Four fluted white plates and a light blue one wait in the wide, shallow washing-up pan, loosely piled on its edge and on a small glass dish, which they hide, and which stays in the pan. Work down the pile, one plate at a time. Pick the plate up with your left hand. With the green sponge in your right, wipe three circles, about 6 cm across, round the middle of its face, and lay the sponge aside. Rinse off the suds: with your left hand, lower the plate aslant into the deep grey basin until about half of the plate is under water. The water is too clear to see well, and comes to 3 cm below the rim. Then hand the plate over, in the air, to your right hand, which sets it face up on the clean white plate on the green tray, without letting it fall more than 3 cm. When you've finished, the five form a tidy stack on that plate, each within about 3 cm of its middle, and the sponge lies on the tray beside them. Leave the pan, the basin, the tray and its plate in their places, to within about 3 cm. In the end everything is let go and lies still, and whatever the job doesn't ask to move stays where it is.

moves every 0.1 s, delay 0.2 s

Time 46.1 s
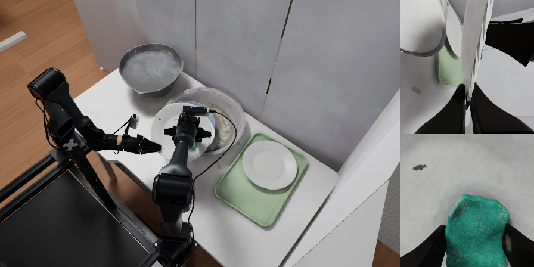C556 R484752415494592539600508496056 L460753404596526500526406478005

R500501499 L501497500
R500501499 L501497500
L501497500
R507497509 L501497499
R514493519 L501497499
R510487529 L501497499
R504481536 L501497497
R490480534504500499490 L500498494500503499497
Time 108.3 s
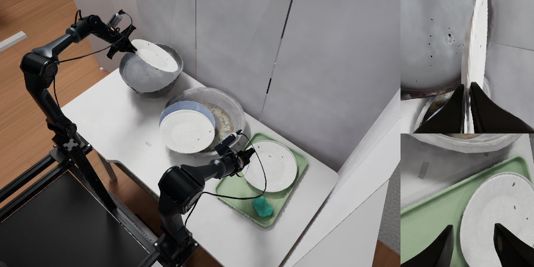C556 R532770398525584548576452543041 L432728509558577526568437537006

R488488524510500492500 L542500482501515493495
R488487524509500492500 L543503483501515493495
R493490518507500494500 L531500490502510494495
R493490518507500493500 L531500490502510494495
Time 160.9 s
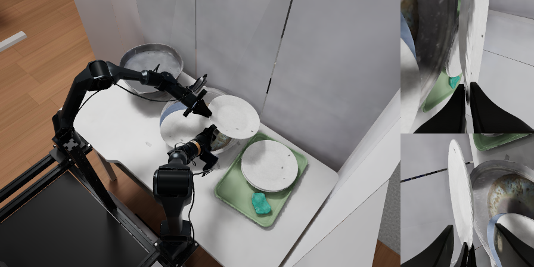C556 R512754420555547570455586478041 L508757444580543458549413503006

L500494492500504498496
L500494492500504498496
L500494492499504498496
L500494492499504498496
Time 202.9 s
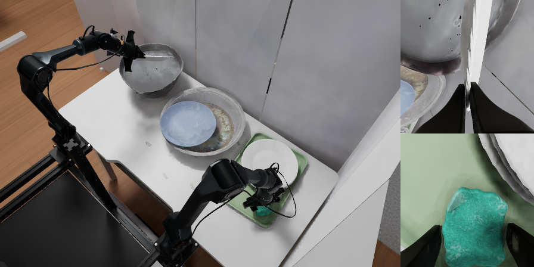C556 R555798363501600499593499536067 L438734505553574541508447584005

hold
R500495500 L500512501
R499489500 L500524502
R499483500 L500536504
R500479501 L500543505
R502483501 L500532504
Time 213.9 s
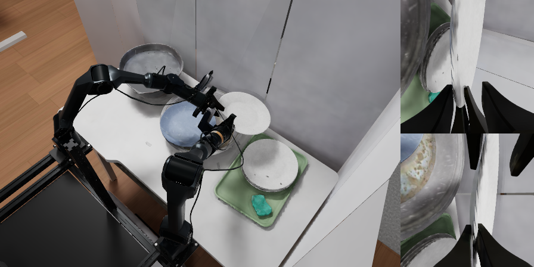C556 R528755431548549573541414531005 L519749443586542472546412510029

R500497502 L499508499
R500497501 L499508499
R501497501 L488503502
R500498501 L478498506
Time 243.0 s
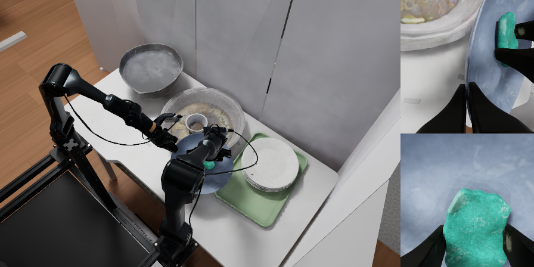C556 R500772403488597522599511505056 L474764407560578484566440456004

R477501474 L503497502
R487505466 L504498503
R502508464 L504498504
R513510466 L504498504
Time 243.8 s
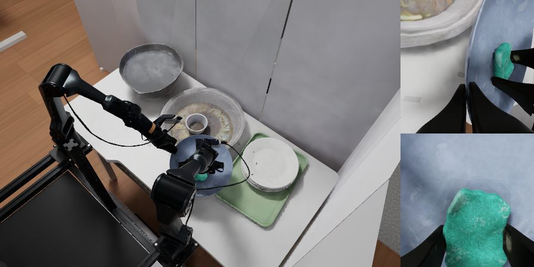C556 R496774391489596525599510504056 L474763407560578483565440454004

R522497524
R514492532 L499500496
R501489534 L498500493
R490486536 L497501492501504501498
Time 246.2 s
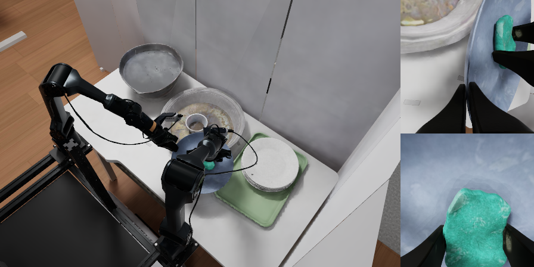C556 R500773402488597522599511505056 L474763408560578484566440455004

R476501476 L502499504
R485505467 L503499506
R501508465 L503499507
R513511465 L503499506
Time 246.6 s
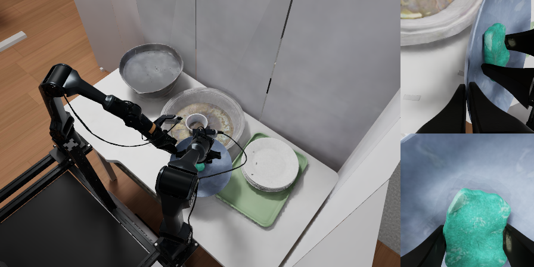C556 R491773398490596524599509504056 L473764406559579482565440453004

R525510475 L503499506
R531509484 L502499505
R522506491 L501500503
R518504501497499501490
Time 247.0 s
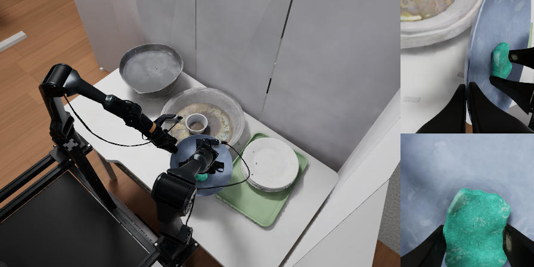C556 R496775391489596525599510504056 L474763407560578483565440454004

R517501509 L498501498
R519499513 L498502498
R516499509 L498502496
R512497510 L497502495
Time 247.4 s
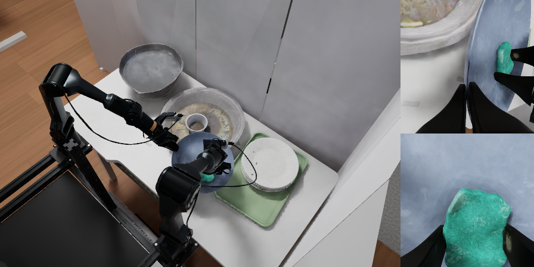C556 R501776391487596523599512504056 L475763409561578484566439456004

R510496513 L497501494
R508495514 L497501494
R507494515502501498490 L497501495
R506494515503502498490 L498501495
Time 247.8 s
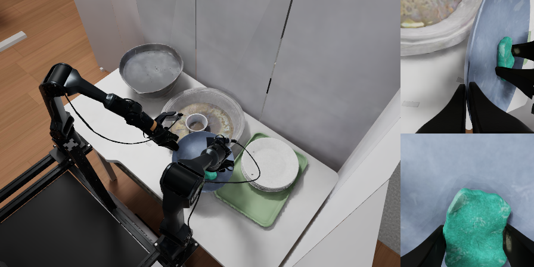C556 R504776393486597521599513505056 L475763409561578484567439457004

R505494515502501499490 L498501497
R504494516 L498501499
R504494515
R503494511
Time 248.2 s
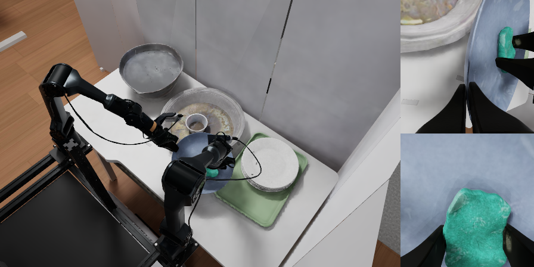C556 R505776396487597521599512505056 L475763408561578484566439456004

R502495508
R501496506
R501496505
R501496505
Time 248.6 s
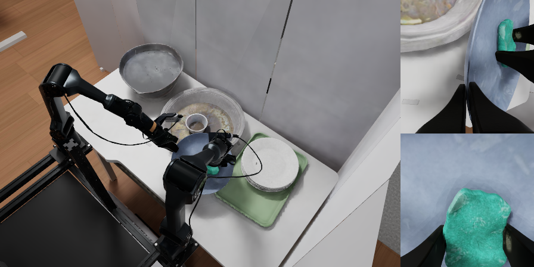C556 R506775398487597521599512505056 L474763407561578484566439455004

R502496505
R501496504
R501497503
R501499502 L500502501
L500502501
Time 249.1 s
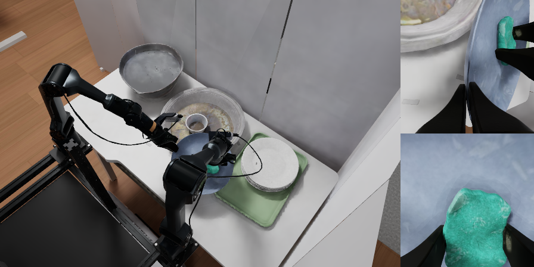C556 R506775399488597522599512505056 L474762407561578484565439455004

L500502501
L500502501
L500502501
hold
L500502501
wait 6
R495489498
R491479497
R488470493 L496497510500497501497
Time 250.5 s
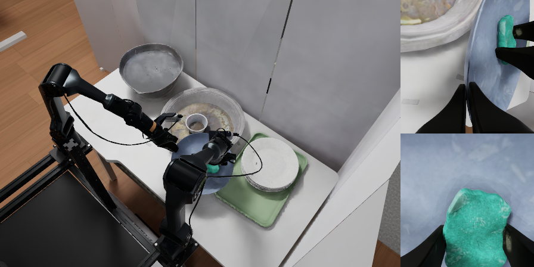C556 R506774399488597522599512504056 L474763407561578483565439455004

R487465489 L491494520499495502497
R498473484499498500490 L486490531500492503497
R508483481498497499490 L480489539500491504497
R513490480497496498490 L478491538500491505497
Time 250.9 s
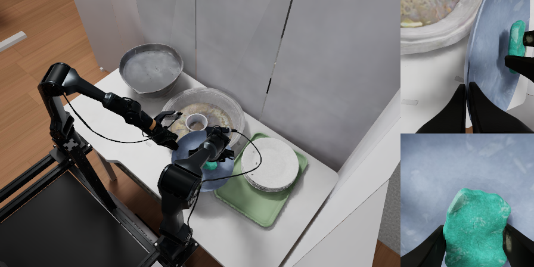C556 R504766399488597523599511504056 L474760410562577485566438458004

R523494477496495497490 L476493538501492506497
R529496474495493496490 L475492538501491506497
R533498471495492496490 L474492540501491506497
R522499479496494497490 L480497528501494505497
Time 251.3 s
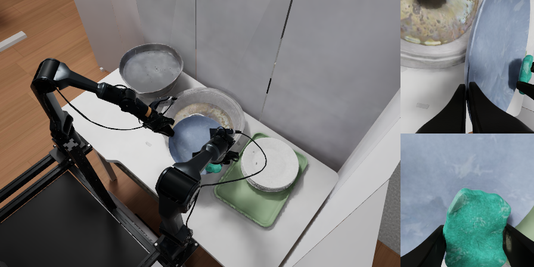C556 R509764393490597521599509506056 L470755422562578491572439466004

R522503479495494498490 L480497527501494506497
R526506477495493498490 L478495529502493506497
R532508472494492498490 L475493535502491506497
R523506478495493498490 L480494528502493505497
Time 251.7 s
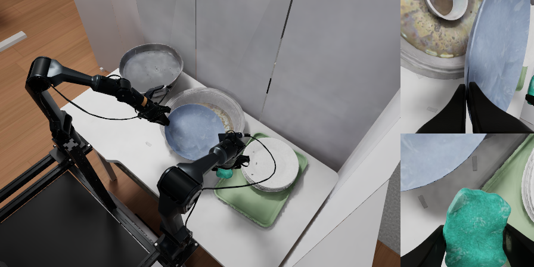C556 R520764386493598516599505512056 L464751433559581497577442473004

R523507479495493498490 L480493528501493505497
R526509477495493498490 L479491531501492505497
R532512474494493498490 L477488536502490505497
R523509479495494499490 L482491527502493504497
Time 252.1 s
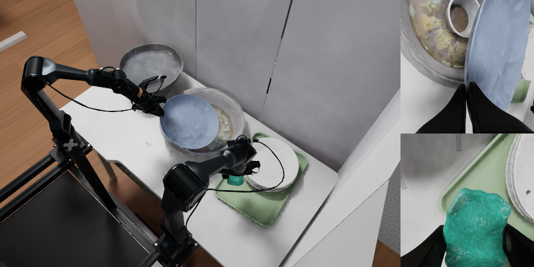C556 R529767380495599512598503518056 L459748443556583502581445481004

R523511481495494499490 L480491527502492504497
R526515481496493498490 L478490530501491504497
R531519478495493498490 L475488535502490505497
R523514483496494498490 L480491527502492504497
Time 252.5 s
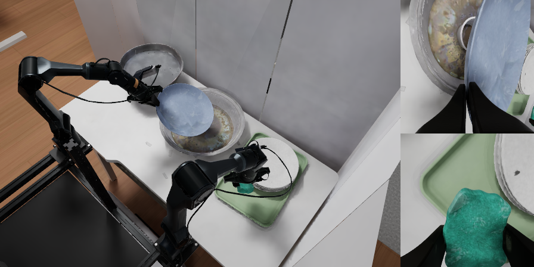C556 R537771374496600507597502523056 L455745451554584508584447487004

R522516486497494498490 L479491527502492504497
R524520486497494498490 L476490530501491505497
R528525485496494497490 L473488535501489505497
R520518488497495498490 L479492526501492504497
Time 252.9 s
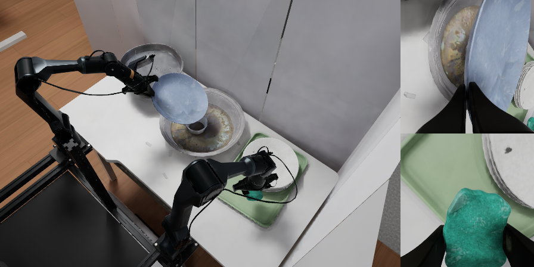C556 R545777369497600503596502528056 L450741461551585514586449495004

R513517491498496498490 L478492525502492504497
R509518494499497499490 L476491529502491505497
R509522494499497499490 L472488534502489506498
R505517494 L478492525501492505497
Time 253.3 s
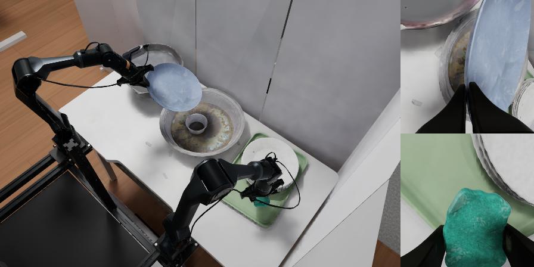C556 R551784366500600501595500532056 L444737470548586520587451503004

R501515495 L477494525501492505497
R498516495 L474494528501490506497
R497520495 L470492534501488506498
R496515495 L477496525500491506498
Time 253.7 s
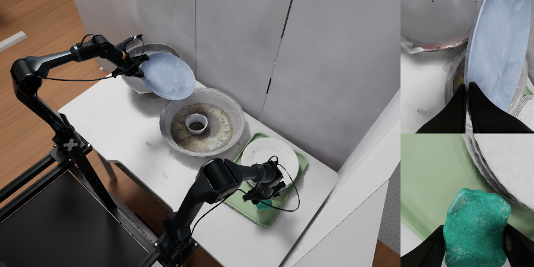C556 R554790366502600501594498534056 L438732481543586526587453512004

R496514495 L477500526500491507498
R496513495 L474503529499490508498
R496515495 L469503535499488508497
R495511494 L476503525499491507498
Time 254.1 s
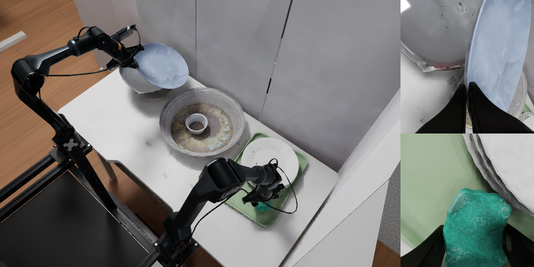C556 R554794366502600501594498534056 L433729489538587531587455519004

R495506494 L478509523499492508498
R495503495 L480513522498492509498
R495501495 L479515523498491509498
R495501495 L480514521498492508498
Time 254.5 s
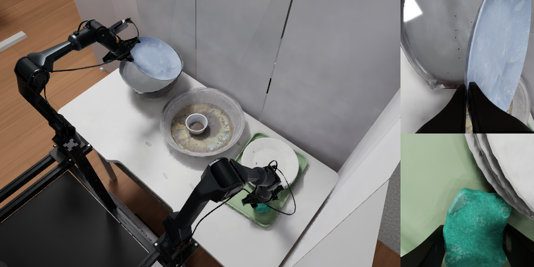C556 R554797366502600501594498534056 L427729498531589535587459528004

R496501495 L483511516498494507498
R497500497 L485511512498495506498
R499499498 L487511509498496506498
L488511508498496506498
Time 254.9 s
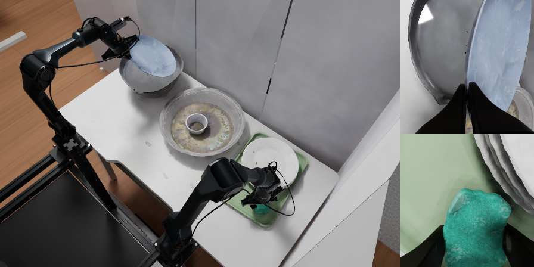C556 R553798365501600500594499534056 L423733504524590536587464534004

L489511508498496506498
L489510507498496506498
L488510507498497506498
L488509506498497505498
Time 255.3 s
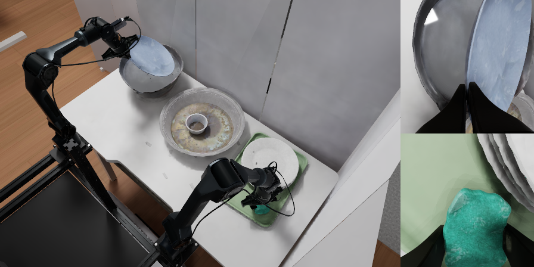C556 R553798365500600500594500535056 L422735507520591536587467537004

L489508504498497505498
L491506502499498504498
R500499500500500500514 L492505501499498504498
R500499500500500500512 L492505500499499503498
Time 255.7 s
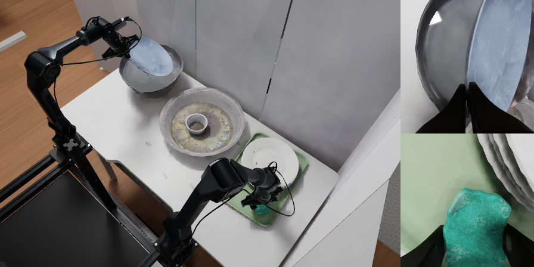C556 R553798365500600500594500535056 L421736509518592535587468539004

R500499500500500500508 L492504500499499503498
L493505500499499503498
L493504500499499503498
L495504499499499503498
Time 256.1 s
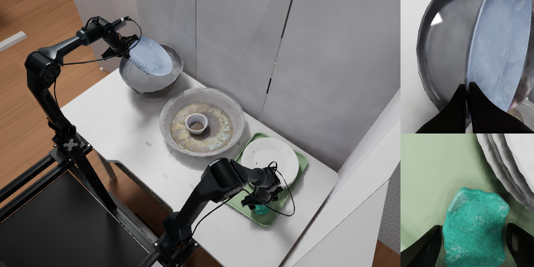C556 R553798365501600500594499535067 L420736509517592536586469539004

L496504498
L498503499
L500502499
hold
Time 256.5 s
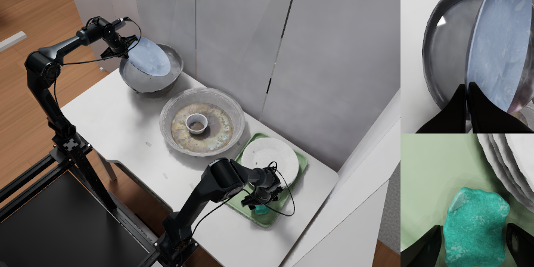C556 R553798365500600500594500535067 L419737509514592536587471540004

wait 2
R500494500 L500511501
R500488500 L501522502
R500482501 L503534504
R501480501 L505539506
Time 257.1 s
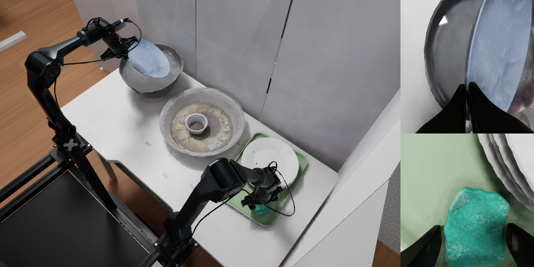C556 R553797365500600500594500535067 L418739508513593534587473541004

R502485501 L505528506
R501482501 L504523505502501498498
R501478501 L504520505502501497498
R500473502501500499473 L504522505502500498498
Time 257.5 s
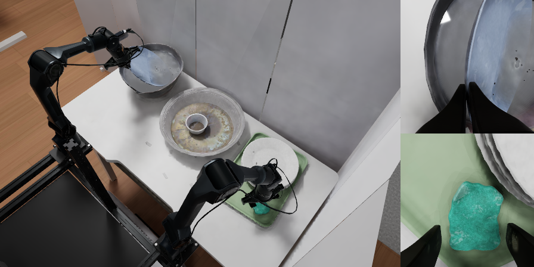C556 R553791365500600500594500535067 L418752508512594533587474541004

R499471504501500499473 L504524505
R493473510503498497486 L503515504
R487474516506496495500 L503506504
R482479523508494492500 L503499504502501498498
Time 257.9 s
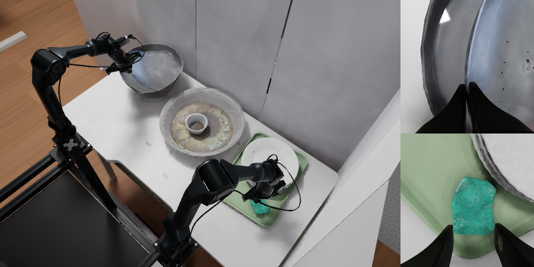C556 R553783365501600500594499535041 L418759509512594533587474541004

R478484526510492492500 L503497504502501498498
R477488529511492491500 L503487503
R478490530512492491500 L503476502
R479491529512493491500 L502463501
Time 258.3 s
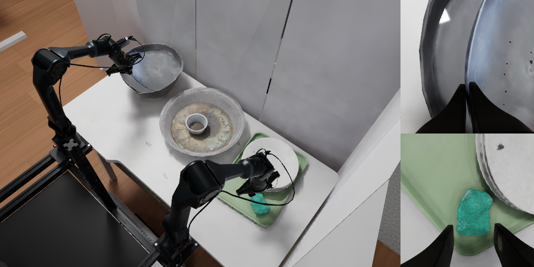C556 R547775370509599507590489541041 L418760509513593534587473541004

R480491528512493491500 L501453499
R486494521509495493500 L501461498
R487494520508496493500 L501461496
R486494520509495493500 L501459495
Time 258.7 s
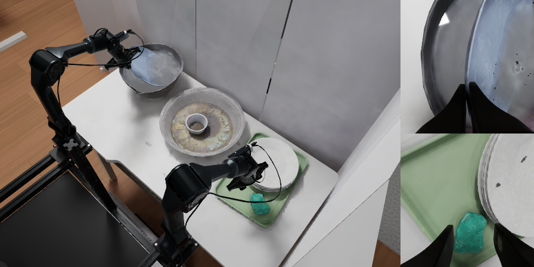C556 R540772378517597519585476547041 L418751510512593535587473541004

R487494518508496494500 L501461495
R487494519509496494500 L509462490501504495498
R485493520509495494500 L518463484500507492498
R486494519509496494500 L521468483500508492498
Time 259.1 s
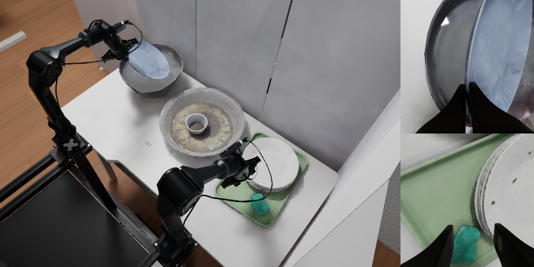C556 R536770383522594527580466550041 L418740510513593535587473541004

R487494518509496494500 L529475479499511491498
R487494518509496494500 L535483476499513490498
R487493518509496494500 L539487474498514490498
R486492518509496494500 L542492474498515490498
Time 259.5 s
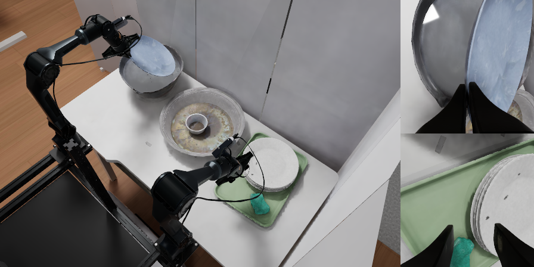C556 R531769388526590536574457552041 L424733505522592533588467535004

R486492517509496495500 L543496475499515490498
R486492517509496495500 L545500476499515490498
R491495512507498496500 L532501483499510493498
R491495512507498496500 L531505482498510494498
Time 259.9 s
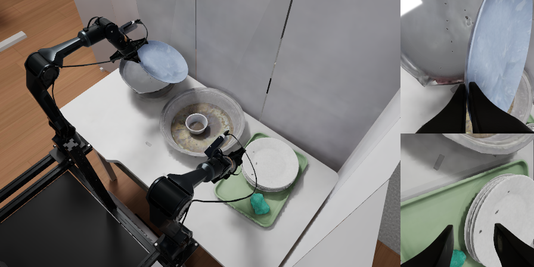C556 R527767392529585544567449554041 L436732497534591526589461522004

R489494513508497496500 L533508480498511494498
R487492515509496495500 L540509476497513493498
R487491516510495494500 L542511474497514493498
R486491516510495494500 L542511474497514492498
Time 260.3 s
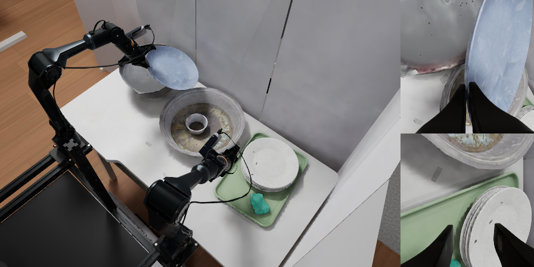C556 R523765395531581551562443553041 L445735491541589519589457514004

R486491516510495494500 L542511474497513492498
R486491515510496495500 L542510473498513492498
R486490515510496495500 L541510472498513492498
R486490515510496495500 L540510472498513492498
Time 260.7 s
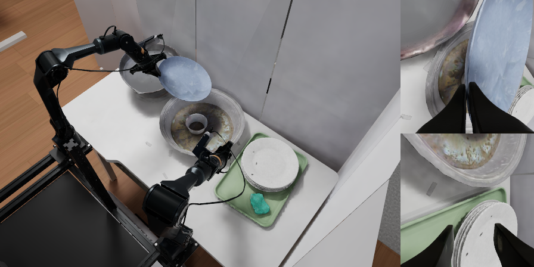C556 R518763400532574559554434552041 L457740483548587509588452503004

R487490514510496495500 L540510472497512493498
R487490514510496495500 L540510472497512493498
R487490513509496495500 L540509472498512492498
R487490512509496496500 L541506472499512491498
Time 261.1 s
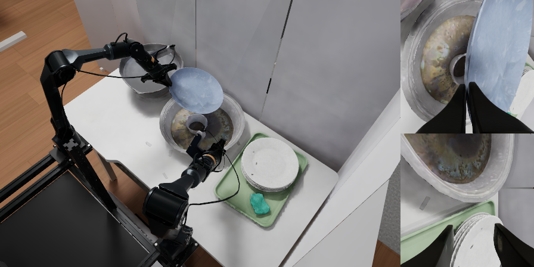C556 R514761404532567567547427550041 L468746474552585499585448493004

R489491511508496496500 L541505472499512490498
R490491510508497497500 L540505472498512491498
R491492509508497497500 L538504473498511491498
R493493507507498498500 L534502476499509491498
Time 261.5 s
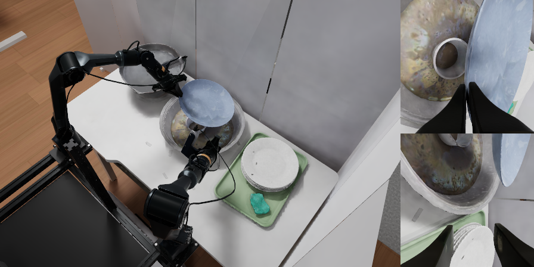C556 R510759407531560574541422547041 L479751465556582490581443483004

R494495506505499499500 L530500479499508492498
R495496505504499499500 L526498483499506493498
R496497504504500500500 L521496487499505494498
R498497503503501500500 L518495489500504494498
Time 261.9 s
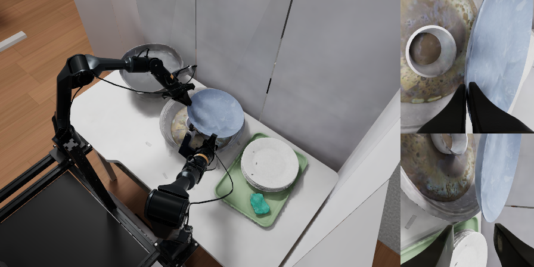C556 R507757409530556577537418545041 L488756457558579482576439477004

R499498503 L515495490500503494498
R500498502 L514494490500503495498
R500498502 L514494491499503495498
R500498502 L513494491499503495498
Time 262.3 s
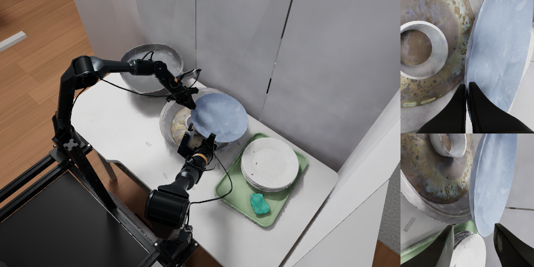C556 R507757409530555578536418544041 L492758454560578479573437474004

R500499502 L513494491499503495498
L512493491499502495498
L511492494500501496498
R500502500 L509491496500501496498
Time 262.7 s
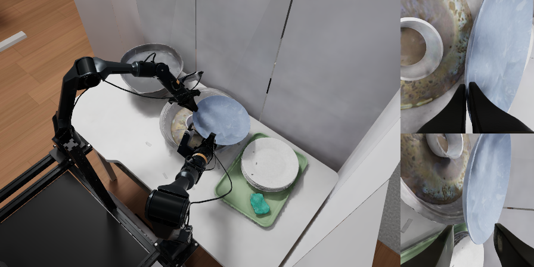C556 R507756410531553579536417542041 L494759452560577477572436472004

R500502500 L507490497500500496498
R500502500 L506491497500500496498
L506491498500500497498
L506491497500501497498
